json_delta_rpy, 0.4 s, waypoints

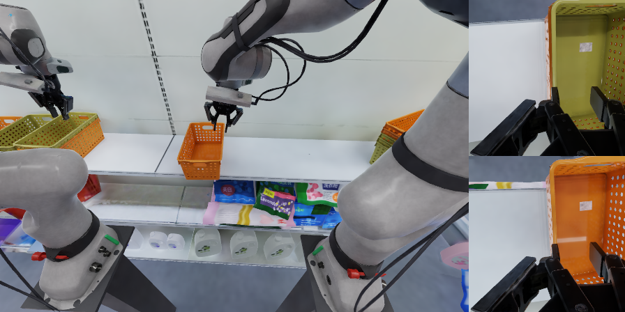R 378 8 207, -5 18 -98, -2 98 19, 38. L 402 636 228, -3 19 -98, 6 98 19, 40. Camera -227 -74 622, 74 4 -68, 5 -100 0

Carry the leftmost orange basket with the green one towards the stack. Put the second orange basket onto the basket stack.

{"right": {"position": {"x": 33.6, "y": -4.7, "z": -49.1}, "rotation": {"roll": 0.3, "pitch": 0.3, "yaw": 1.3}, "grip": 0.43}, "left": {"position": {"x": 31.4, "y": -7.5, "z": -68.7}, "rotation": {"roll": 0.3, "pitch": 0.6, "yaw": 1.0}, "grip": 0.46}}
